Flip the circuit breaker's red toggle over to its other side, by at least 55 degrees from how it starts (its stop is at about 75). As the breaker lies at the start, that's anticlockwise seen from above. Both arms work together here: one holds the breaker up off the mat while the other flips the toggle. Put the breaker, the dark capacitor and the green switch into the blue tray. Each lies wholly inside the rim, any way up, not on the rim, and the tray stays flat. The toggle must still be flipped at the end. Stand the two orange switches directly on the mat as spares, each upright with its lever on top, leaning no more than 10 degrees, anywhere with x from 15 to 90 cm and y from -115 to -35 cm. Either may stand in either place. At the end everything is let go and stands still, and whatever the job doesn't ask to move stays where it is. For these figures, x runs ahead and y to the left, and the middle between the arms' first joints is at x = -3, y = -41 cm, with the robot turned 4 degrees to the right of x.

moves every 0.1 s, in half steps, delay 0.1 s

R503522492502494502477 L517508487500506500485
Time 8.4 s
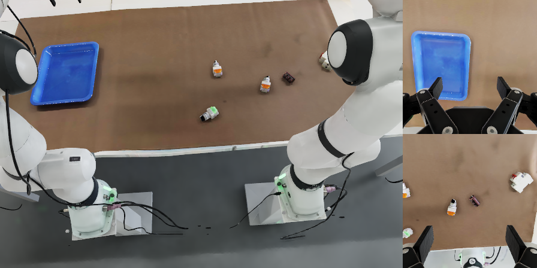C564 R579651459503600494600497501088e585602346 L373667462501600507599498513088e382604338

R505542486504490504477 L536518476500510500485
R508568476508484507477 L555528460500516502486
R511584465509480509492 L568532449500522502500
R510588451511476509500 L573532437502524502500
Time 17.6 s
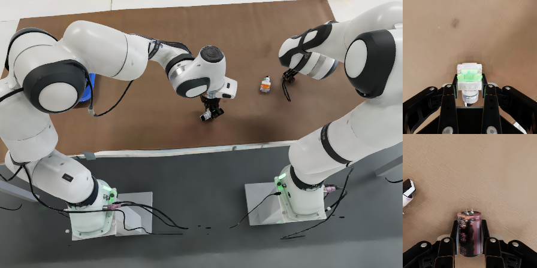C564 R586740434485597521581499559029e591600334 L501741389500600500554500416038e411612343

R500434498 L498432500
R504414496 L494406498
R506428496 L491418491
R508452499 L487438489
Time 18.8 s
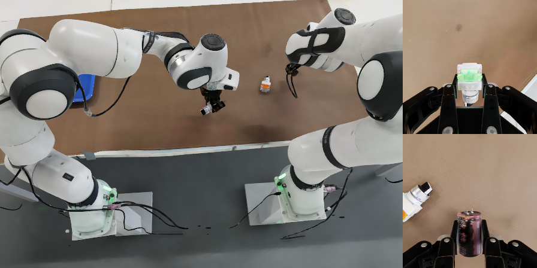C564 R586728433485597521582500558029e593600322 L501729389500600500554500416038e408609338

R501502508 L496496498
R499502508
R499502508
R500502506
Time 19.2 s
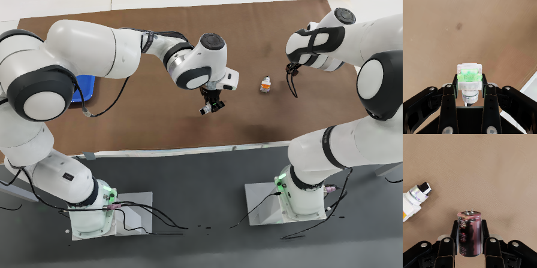C564 R586728433485597521582500558029e593600322 L501728389500600500554500416038e408608338

hold
hold
hold
hold
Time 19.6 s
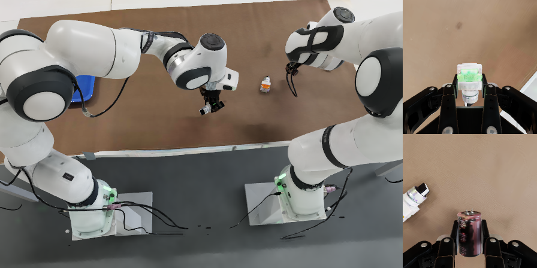C564 R587728434486597520582500558029e592600323 L501728389500600500554500416038e408608337

hold
R476496496500494500490 L479500507
R452492497500488500490 L457500511
R426488495500482500490 L431498517
R408486496500478500490 L412494522
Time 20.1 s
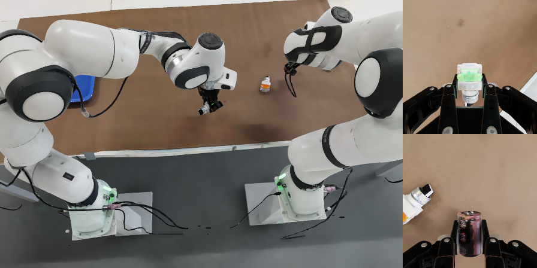C564 R580728434485597519578500563029e592600324 L495729390499600498554499416038e405607335

R400486495500476500490 L404492523
R398488495500476500490 L402490523
R398490493500476500490 L404492523506500496490
R400494493500476500490 L406492523506502496490
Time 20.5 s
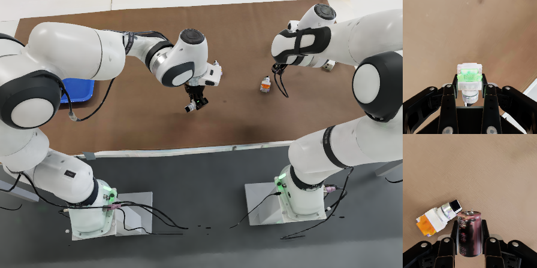C564 R567726433484597517571499571029e591600324 L483728393499600498554499416038e401604330

R400496495500476500490 L406492523
R400500497498476500490 L406492521
R400502499498476500490 L408492522
R398504501498476502490 L408492522
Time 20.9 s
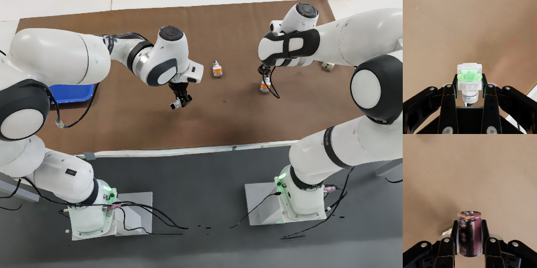C564 R553725432483598515561498579029e589600326 L468728396500600498554499416038e397602323

R398504501498476502490 L408490524
R396504499498476504490 L408490524
R396504499498476504490 L410490524
R394504499498476504490 L410490524
